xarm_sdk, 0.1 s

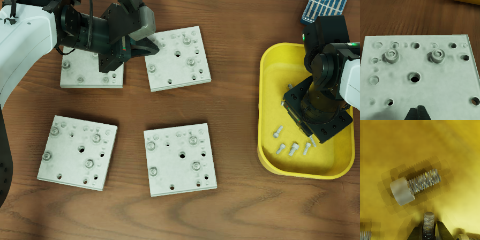R 357 -242 17, -2 -4 -100, -82 -57 4, 8. L 478 45 73, 8 -81 -58, -99 -12 2, 0. Camera 142 4 712, 30 -2 -95, 0 -100 2
right.set_servo_cartesian([357.1, -242.0, 17.1, 177.7, -1.3, -55.4])
right.set_gripper_position(72)
left.set_servo_cartesian([478.1, 45.5, 72.8, 177.9, -54.5, -81.4])
left.set_gripper_position(0)

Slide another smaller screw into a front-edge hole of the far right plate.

right.set_servo_cartesian([362.1, -242.9, 38.4, 180.4, -3.7, -55.5])
right.set_gripper_position(18)
